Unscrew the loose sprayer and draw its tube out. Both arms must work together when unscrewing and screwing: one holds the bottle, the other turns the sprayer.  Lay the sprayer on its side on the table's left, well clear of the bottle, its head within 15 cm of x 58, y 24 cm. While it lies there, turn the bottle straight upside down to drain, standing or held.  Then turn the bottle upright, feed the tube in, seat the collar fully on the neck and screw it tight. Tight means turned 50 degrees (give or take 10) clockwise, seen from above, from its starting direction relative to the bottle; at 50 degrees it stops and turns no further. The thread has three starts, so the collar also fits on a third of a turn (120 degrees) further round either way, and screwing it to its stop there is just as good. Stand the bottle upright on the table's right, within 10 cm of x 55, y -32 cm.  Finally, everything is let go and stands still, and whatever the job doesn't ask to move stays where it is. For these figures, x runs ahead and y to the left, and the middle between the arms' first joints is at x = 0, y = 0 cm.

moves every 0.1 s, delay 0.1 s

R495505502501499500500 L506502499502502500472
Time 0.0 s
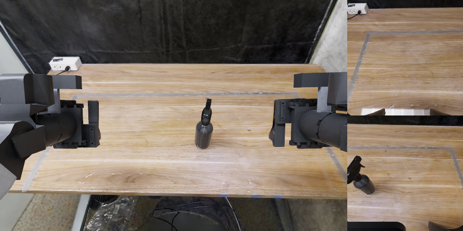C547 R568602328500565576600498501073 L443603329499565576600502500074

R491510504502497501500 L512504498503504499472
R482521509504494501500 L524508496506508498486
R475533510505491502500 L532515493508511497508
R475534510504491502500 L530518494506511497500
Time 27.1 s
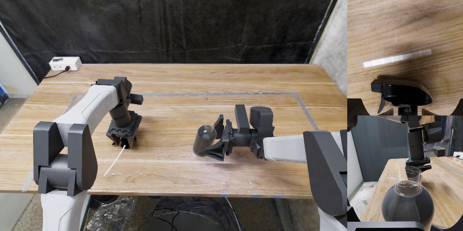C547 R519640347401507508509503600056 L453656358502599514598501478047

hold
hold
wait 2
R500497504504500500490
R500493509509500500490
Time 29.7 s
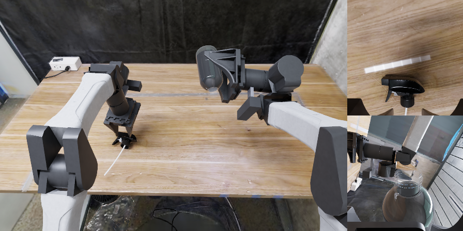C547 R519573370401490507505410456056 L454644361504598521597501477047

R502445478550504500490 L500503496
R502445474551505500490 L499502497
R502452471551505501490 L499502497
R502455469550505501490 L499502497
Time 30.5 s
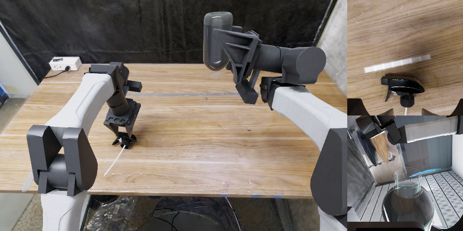C547 R519547355401485502501481402056 L454644361504598520597501477047

R501488489516502502490 L499501498
R501490493510502502490 L500501498
R501493497506501501490 L500501498
R501495500503501501490 L500501498
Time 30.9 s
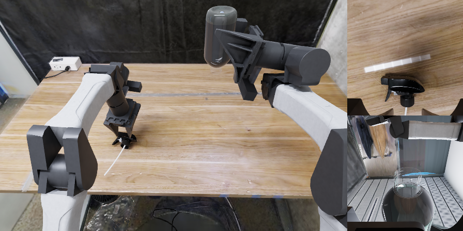C547 R520544352401485501500497400056 L454644361504598520597501477047

R501495500 L500501498
R501495500 L500501498
R501496500 L500501498
R501496500 L500501498
R501496500
R501496500
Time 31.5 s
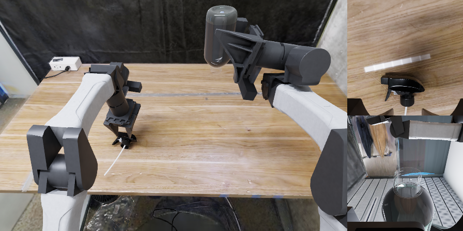C547 R520544352401485501500498400056 L454644360504598519597501477047

R501496500
R500496500
R500496500
R500496501 L499505499499499501500
R501496501 L499509498
R501496501 L499517496497499502500
R501496501 L498521496497499503500
R501496501 L499515501
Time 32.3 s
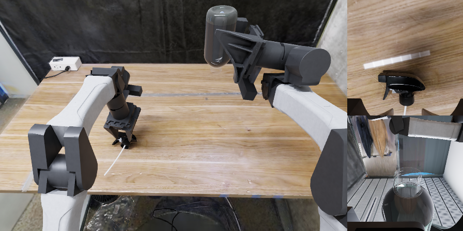C547 R520544352401484500500498400056 L454647358504599515597500477047

R501496501 L499516503
R501496501 L499515504501499502500
R500496501 L499513505502499502500
R500496501 L499509507503499502500
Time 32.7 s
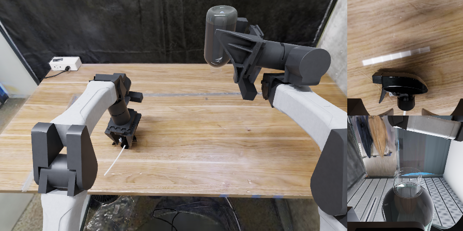C547 R520544352401484500500498400056 L454652356503599511597499477047

R501496501 L499510506503499502500
R501496501 L499510505502499502500
R501496501 L499508505502499502500
R500496501 L499507505502499502500
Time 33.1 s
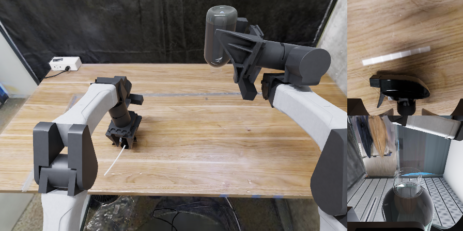C547 R520544352401484500500498400056 L454655356503599511597500477047

R501496501 L499509504502499502500
R501496501 L499509503
R501496501 L499506504502499502500
R500496501 L499503506503499502500
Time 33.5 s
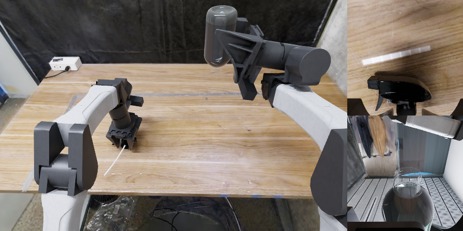C547 R520544352401484500500498400056 L454657355503599510597500477047

R500495501 L499502507503499502500
R501496501 L499502506503499502500
R501496501 L499502505502499502500
R501496501 L499502505502499502500
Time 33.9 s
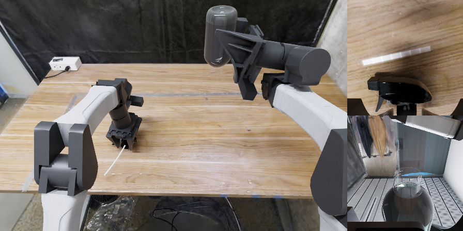C547 R520544352401484500500498400056 L454657356503599511597500477047

R500496501 L499502505502499502500
R501496501 L499502505502499502500
R501496501 L499502505502499502500
R501496501 L499501505
R500496501 L499501504
R500496501 L500500503
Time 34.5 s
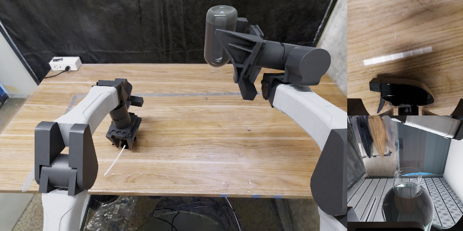C547 R520544352401484500500498400056 L453657356501599512598501478047

R501496501 L500499502
R501497501 L501499502
R501497501
R500497501
R501497501
R501497501
R501497501
R500497501
R501497501
R501500505496500501490 L501499501501500500460
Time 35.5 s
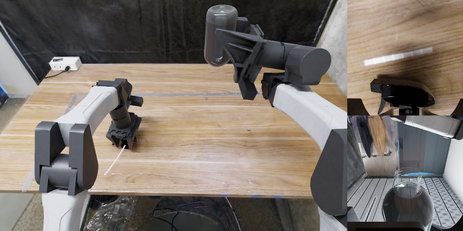C547 R520543352401484500500499400056 L453657357501599512598502479047

R501503509491500501490 L501499501501500500460
R500510515483499501490 L500499500500500500467
R500517522474499501490 L500499499500500500472
R499529529463498501490 L500499499500500500472
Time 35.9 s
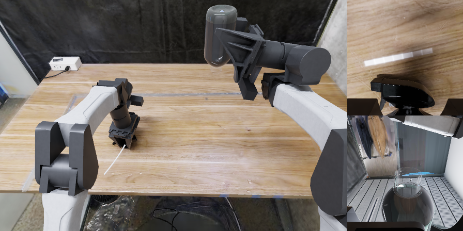C547 R520544353401484501500494400056 L453657357501599513598502479029

R499538535454497501490 L500499499500500500472
R499542534450497502490 L500495499501500500490
R500543532449497502490 L500491499502500500490
R500549530448497502490 L500481498506500499490
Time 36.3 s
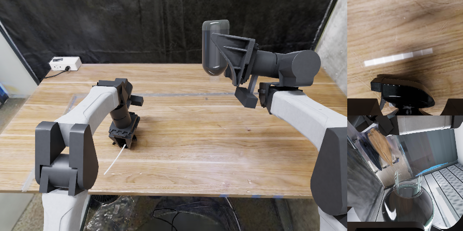C547 R519554361401486504503456410056 L453658357501599513598502479029

R499550528448497502490 L501470497509500499490
R499553524447497502490 L505452496516500498490
R499557521447498502490 L508435499524500497490
R499560517446498503490 L514420503533500497490
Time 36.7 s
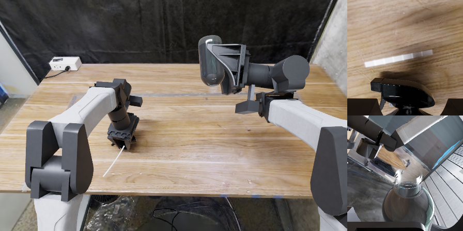C547 R519568368401488508505420440056 L453654354501598517598503479028

R499561513446498503490 L518413507538500496490
R499560507447498503490 L521413509541499496490
R499561503447498503490 L521417508541499495490
R499564498447499503490 L525423506540498495490
